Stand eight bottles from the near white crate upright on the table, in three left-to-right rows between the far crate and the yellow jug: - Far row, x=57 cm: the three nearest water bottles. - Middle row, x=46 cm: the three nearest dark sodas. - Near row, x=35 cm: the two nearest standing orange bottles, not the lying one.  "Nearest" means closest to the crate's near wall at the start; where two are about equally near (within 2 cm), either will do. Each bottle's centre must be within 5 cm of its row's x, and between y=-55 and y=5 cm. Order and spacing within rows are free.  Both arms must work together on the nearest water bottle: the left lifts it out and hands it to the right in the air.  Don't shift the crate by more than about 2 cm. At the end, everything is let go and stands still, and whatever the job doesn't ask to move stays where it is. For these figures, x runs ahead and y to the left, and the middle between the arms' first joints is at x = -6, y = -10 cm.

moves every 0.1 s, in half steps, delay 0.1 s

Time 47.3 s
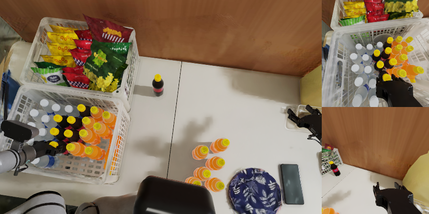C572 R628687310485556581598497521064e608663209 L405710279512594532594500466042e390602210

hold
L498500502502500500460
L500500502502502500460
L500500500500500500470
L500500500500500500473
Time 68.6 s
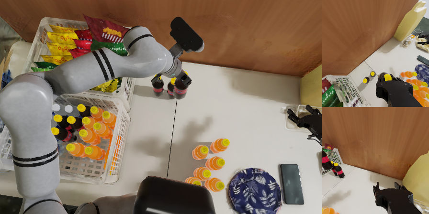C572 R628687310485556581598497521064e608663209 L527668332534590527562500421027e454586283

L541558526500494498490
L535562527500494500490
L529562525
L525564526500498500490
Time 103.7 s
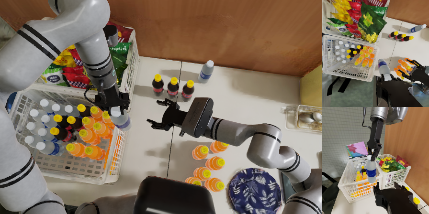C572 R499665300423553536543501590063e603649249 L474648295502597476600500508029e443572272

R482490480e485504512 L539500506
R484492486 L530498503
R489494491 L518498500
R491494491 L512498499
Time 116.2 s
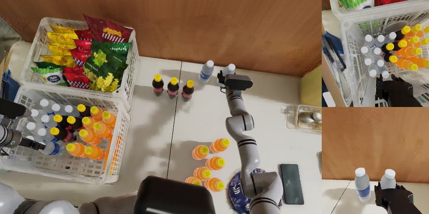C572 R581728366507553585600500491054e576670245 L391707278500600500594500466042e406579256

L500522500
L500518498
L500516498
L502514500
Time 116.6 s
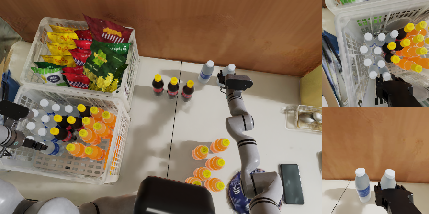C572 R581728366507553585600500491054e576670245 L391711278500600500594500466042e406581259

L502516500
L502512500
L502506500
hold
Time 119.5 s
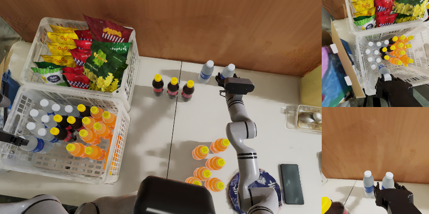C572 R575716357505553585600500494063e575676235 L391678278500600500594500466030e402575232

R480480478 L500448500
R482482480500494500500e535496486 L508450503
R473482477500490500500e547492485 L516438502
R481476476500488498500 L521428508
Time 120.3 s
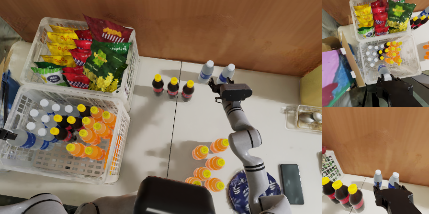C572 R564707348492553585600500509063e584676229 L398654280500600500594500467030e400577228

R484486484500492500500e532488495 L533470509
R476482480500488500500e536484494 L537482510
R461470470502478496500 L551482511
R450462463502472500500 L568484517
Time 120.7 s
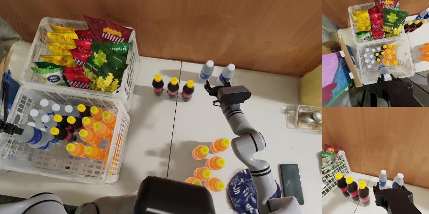C572 R557703343483553583598500520063e591673227 L407649283500600501595500468030e401576231

R452468461500472500500 L566492515
R454466463500474498500 L564496515
R450466463500472498500 L566498517
R446464463500470500500 L566498517
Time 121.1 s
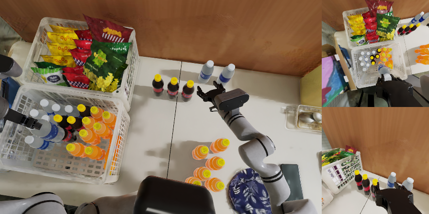C572 R546696335467553578592500539063e599668227 L420648286500600500595500468030e404574237

R448462463500470500500 L568500517
R446460463500470500500 L566500517
R446462463502470500500e524470516 L566500517
R446462463502470500500e518474518 L566498517
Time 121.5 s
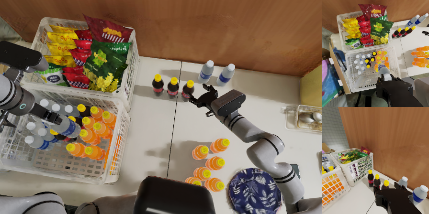C572 R537690328453553570583501555063e605662229 L432648289500600500595500467030e408571243

R446462463500472500500 L568498517
R446462463500472500500 L568498517
R446462463502472500500 L568500517
R448462463500472500500 L566500517e549480529
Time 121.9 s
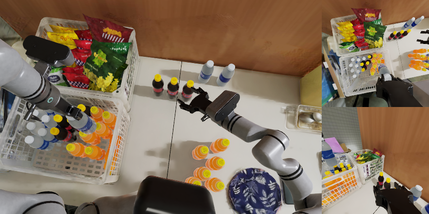C572 R524682320438553558569501573063e608656234 L447648293500600500594500467030e416568250

R448462461500474498500 L566498517e553482527
R448462463500476498500 L568496517
R446462461502476500500 L570498517
R446462463502476500500 L566500517
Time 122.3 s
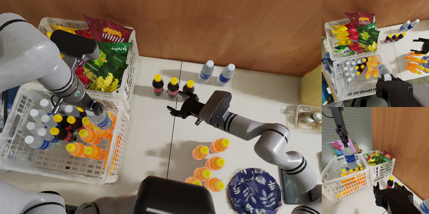C572 R513675312429553546555501584063e608650240 L460648296500600500594500467030e426566256

R446462461502478500500 L566500517
R446462463500482500500 L568500515
R450466465500486500500 L564500513
R465476477502490500500 L541500508
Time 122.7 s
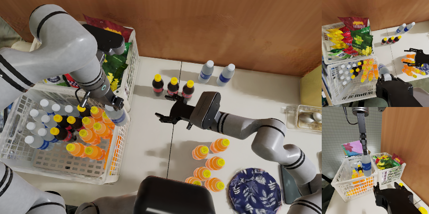C572 R503668305424553537544501590063e606647246 L473648300500600500594500467030e435565261

R472480481 L531500507
R472482479 L529498507
R472482479 L531498507
R478488484 L524498503
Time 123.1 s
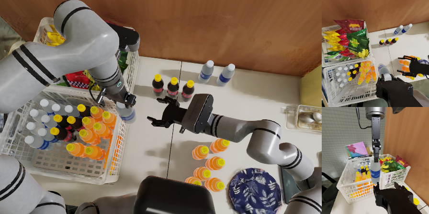C572 R499665301423553536543501590063e604645250 L478648301500600500594500467030e441566264

R483490488 L518498502
R485492490 L512498501
R487492491 L508498501
R487492491 L510498501
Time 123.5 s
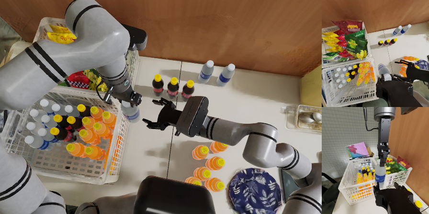C572 R496663299423553536543501590063e602644252 L481648302500600500594500466030e444566265

R487492489 L510498501
R487492489 L510498499
R491496493e489506507 L506498499
R496498496e492508503 L504496500
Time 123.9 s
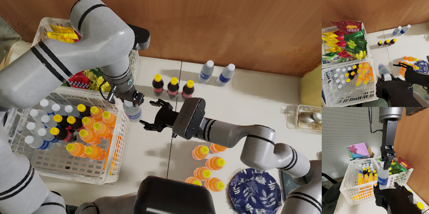C572 R494662298423553536542501591063e601643254 L483648302500600500594500466030e445566266

R498498498
hold
hold
R481500506
R465500512
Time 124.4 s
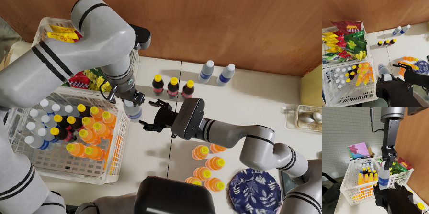C572 R492662298423553536542500591063e599644255 L483648302500600500594500466030e446566266

R469500507
R475498507
R477500508
R477500508
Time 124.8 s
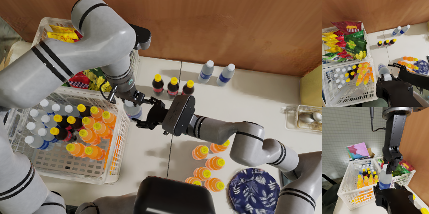C572 R487662300423553536542500591063e595644258 L483648302500600500594500466030e446566266

R479498506
R482498504
R482498504
R484500506
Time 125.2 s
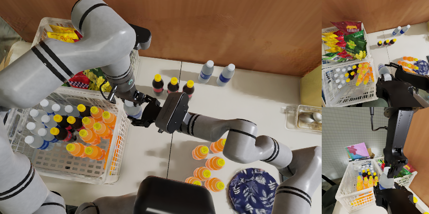C572 R484662302423553536542500591063e592644260 L483648302500600500594500466030e446566266

R484500506
R488500501
R494498499
hold
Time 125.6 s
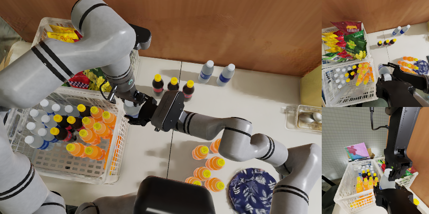C572 R482662302423553536542500591063e590644261 L483648302500600500594500466030e446566266

hold
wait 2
R498500500500500500460
R498500500500500500460
R498500500500500500460
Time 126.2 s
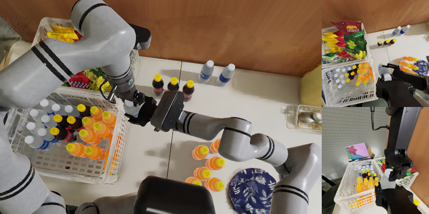C572 R482662302423553536542500591053e590644261 L483648302500600500594500466030e446566266

R500500500500500500460
R500500502500500500460
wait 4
L500502498500500500514
L500502498500500500514
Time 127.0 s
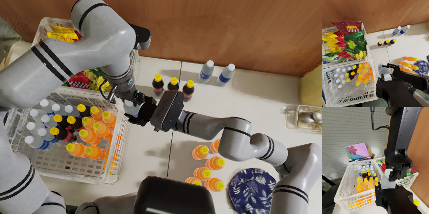C572 R482662302423553535542500591053e590643261 L483648302500600500594500466030e446566266

L500500498500500500512
R498496498 L498500500
R502516500 L498480500
R504536502 L496460500
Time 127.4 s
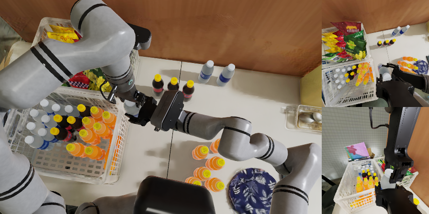C572 R482663302423553535542500591053e591644261 L484647302501600500594500466042e445566265

R532536515 L472472485498498502500
R553522529 L446494467498496502500
R568512539500508502490 L447510471498494502500
R568506537498510502490 L462516486500494500500
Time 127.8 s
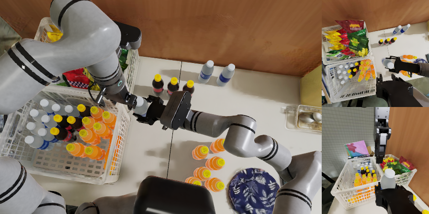C572 R489669305423553535542499591053e595647256 L478643298500600499595500468042e441565262

R568502535500514502490 L471522489500494500500
R568502537500518500490 L469522487500492502500
R568504533500518500490 L469522487498492502500
R568504535500518500490 L469522487498492500500
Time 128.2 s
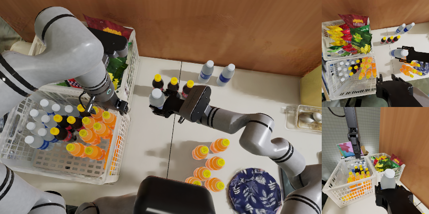C572 R504670313428553544552500586053e603648249 L472647295500600499596500472042e434564259

R568504533500518502490 L467524487500492500500
R568502535500520502490e517512468 L467522487500492502500
R570504535500522500490e513514470 L469522487498492502500
R570506535500522500490 L468524485498492502500
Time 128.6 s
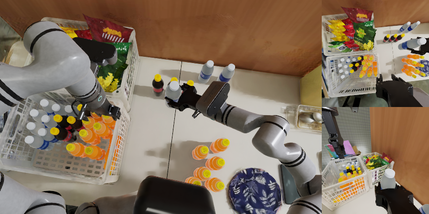C572 R516671319433553552561500579053e606649244 L467651292500600498597499476042e429565257

R566506531500522500490 L468524485498492502500
R568504535500524500490 L469522487498492500500
R568502535502524500490 L469522487498492500500
R568502535502524500490 L468522485500492502500
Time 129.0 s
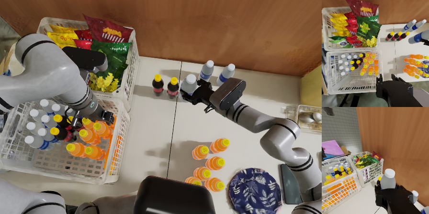C572 R531673327443554563574501567053e609650239 L461655289500600497598499482042e424565254

R570502533502524500490 L470524485500492502500
R568502535502526500490 L470522485498492500500
R570504535502526500490 L468522485498490500500
R568504533502524500490 L468524485498490502500
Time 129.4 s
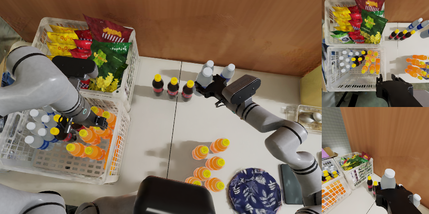C572 R544674334455553572585500553053e610651236 L456660286500600497599499487042e420566252

R568504533500526500490 L470524485498492502500
R568502535500526500490 L470524485498492500500
R568504533502524500490 L470526485498492500500
R568504533502524500490 L470526485498492502500
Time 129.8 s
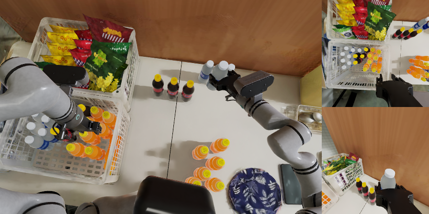C572 R558675340469553579593500537053e610652235 L451664283501600496600499493042e416568249

R568504533500524500490 L472528485498492502500
R566502533500524500490 L472528487498492500500
R564500534502524500490e483514510 L474530487498492500500
R564502534502522500490e483514512 L476530486498492502500
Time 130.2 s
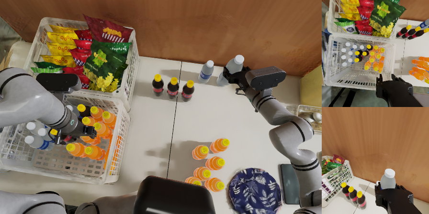C572 R572677347483554583598500520053e608654236 L446669280501600495600499498042e413569248

R562506534502522500490 L476532486498492502500
R562508534502522500490 L476532486498494500500
R560514532502520500490 L478534486498494500500
R558520532502520500490 L483534488498494502500
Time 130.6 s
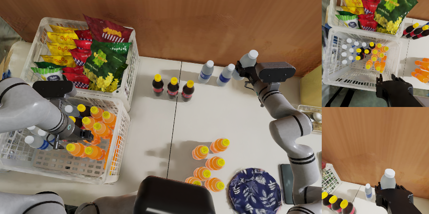C572 R585680353496554584600500504053e605656238 L442675278501600494600499502042e412570247

R551532529502520500490 L483536488498494502500
R545538527502518500490 L483536488498494502500
R537550522500516500490 L485536488498494500500
R530556519502514500490 L487538489
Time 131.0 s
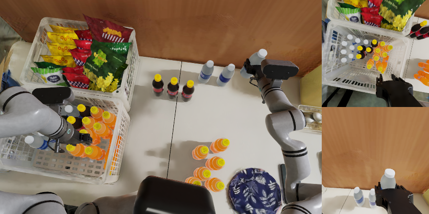C572 R596689358509554584599500490053e601660240 L440682277501600494600499507042e412570248

R520562514502512500490 L487538489498496502500
R515566510500510500490 L489538489
R513570507 L491538491
R513568509 L493538491
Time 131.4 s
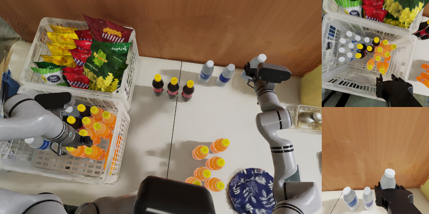C572 R600702360514554583599500483053e595664240 L439689276501600494600499509042e413571252

R513568507 L493540491
R513568505 L493540489
R504538504 L495524488
R498530504e480510504 L497516490
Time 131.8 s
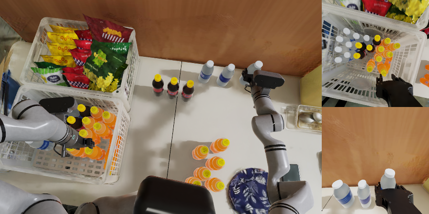C572 R604716361515555582598500482053e592666240 L438696275501600494600500509042e415572257

R495530509e477510506 L497516494
R496542502 L495518492
R497522506 L495512492
R497512508 L497510492
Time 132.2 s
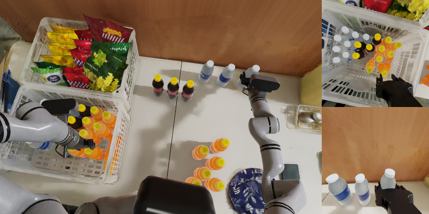C572 R604723361515554583598500482053e589667241 L438698275501600494600500509042e417572259

R495512507 L497510492
R494514503 L497510492
R494510505 L497510494
R494508505 L497508494
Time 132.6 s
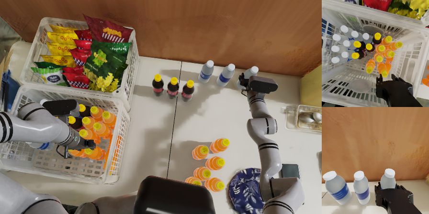C572 R604726361515554583598500483053e588667242 L438700275501600494600500509042e417573260

R494508505 L495508492
R494510505 L495508494
R494506505 L497508492
R496504502e488506501 L497504494
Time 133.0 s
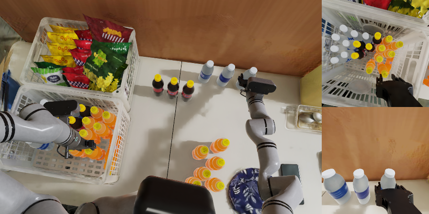C572 R604728362515553583599500483053e587667243 L438701275501600494600500509042e418573261

R496504500e490506499 L497502494
R496504498 L497502494
R496504498 L497502494
R496502498 L497502494
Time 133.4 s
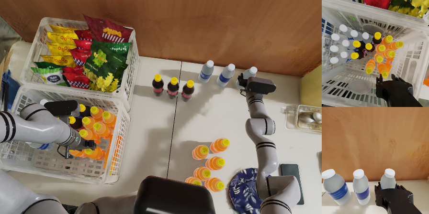C572 R604728362514553584599500483053e586667243 L438701275501600494600500509042e418573262

R496502498 L497502494
R496504498 L497502494
R498504498 L497502494
R498504498 L498500496
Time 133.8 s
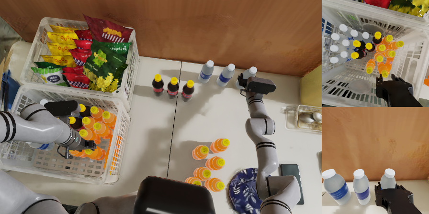C572 R604728362514553584599500483053e586667243 L438701274501600493600500509042e418573262

R498502498
R498502498
R498504498
R498504498
R498502498
R498502498
R498504498
hold
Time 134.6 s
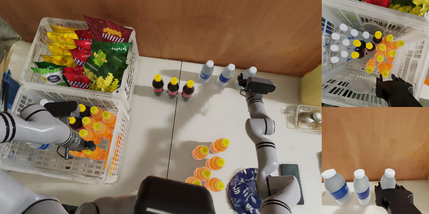C572 R603728362514553584599500483053e586667243 L438701274500600493600500509042e418574263

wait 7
L500516500
L500528500
L498530496
L500520496
L500516498
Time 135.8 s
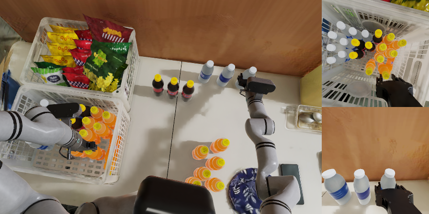C572 R603728362514553584599500483053e586668243 L438706274501600493600500509042e420575266

L500516498
L498516498
L498516500
L498516500
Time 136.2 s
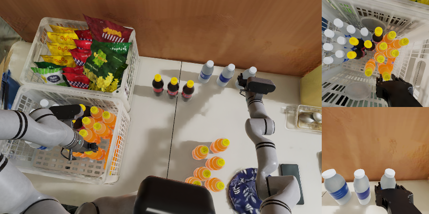C572 R603728362514553584599500483053e586668243 L438709274501600493600500509042e422577269

L498516502
L498510502
L498504502
hold
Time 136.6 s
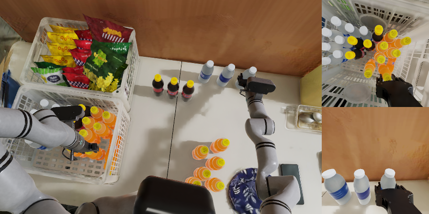C572 R603728362514553584599500483053e586668243 L438710274501600493600500508042e423578271

hold
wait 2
L500500500500500500460
L500500500500500500460
L500500500500500500470
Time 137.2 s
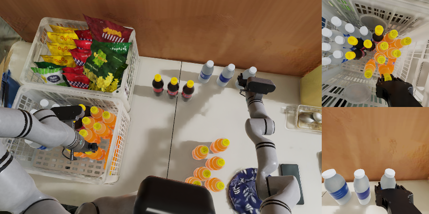C572 R603728362514553584599500483053e586668243 L438711274501600493600500508029e424578272

L500500500500500500473
L500500500500500500473
L500500500500500500473
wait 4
R500502498500500500514 L500480500
R500502498500500500512 L500460500
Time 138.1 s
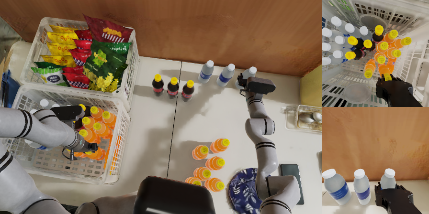C572 R603728362514553584599500483053e586668243 L437710274500600493600500508028e422577269

R500502498500502500510 L502440502
R506496499 L504428502
R504494502 L504446502
R504482496 L504446502
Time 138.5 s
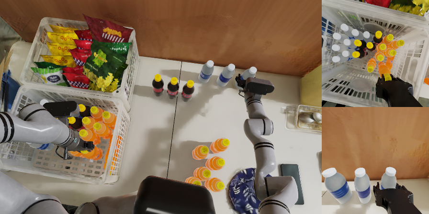C572 R602729362515554583598500483063e585669242 L438698274500600493600500509028e416572258

R503472488 L502434500
R505478487 L505446506
R505466475 L505442506
R500444464 L502426500
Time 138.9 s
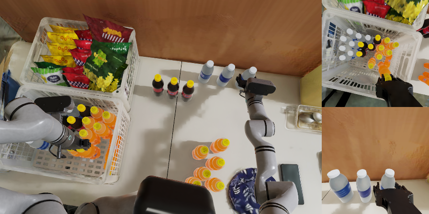C572 R601724359514554583599500483063e586671237 L437687273500600492600501509027e411571248

R501420448 L504400504
R501414436 L506384503
R505430449 L513398507
R506452465 L519420508
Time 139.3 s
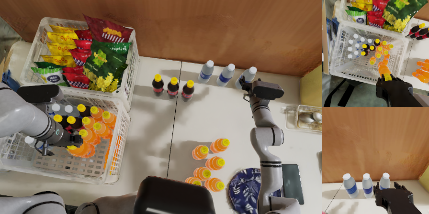C572 R600708349514553584599501483063e588674228 L438666274500600493600501509027e407572241

R505462473 L523428508
R504470483 L517448506
R507486491 L527458511
R508494497 L542456518
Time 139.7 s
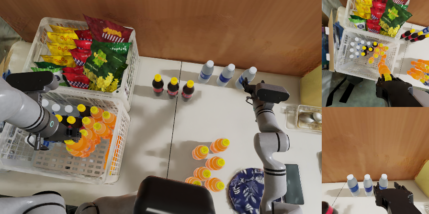C572 R599704345514554583598500483063e589674226 L441656276500600493600500509027e408571241

R508492499 L555450524
R506492501 L531470511
R506492501 L538482514
R506494501 L550482521
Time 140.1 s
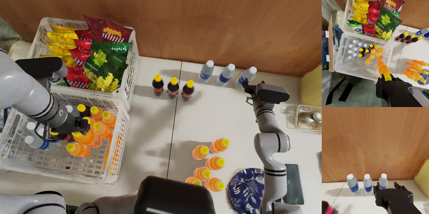C572 R599704345514554583598501483063e589674225 L450648280500600493600500510027e416567247

R506494501 L568486531
R506494501 L567492529
R506494501e514494497 L569498529
R506494501e514494497 L567500529
